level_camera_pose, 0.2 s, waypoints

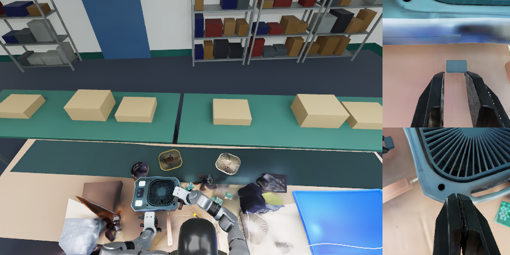R -92 994 367, -63 75 20, 31 1 95, 0. L -220 1049 288, 0 71 70, 100 -2 1, 19. Camera 1081, -1 74 68, 100 2 0
R477749342437575520531501595000 L445762322500571570600498501019

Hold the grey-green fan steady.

R476748343437575521531500595000 L444763323499571570600499503000
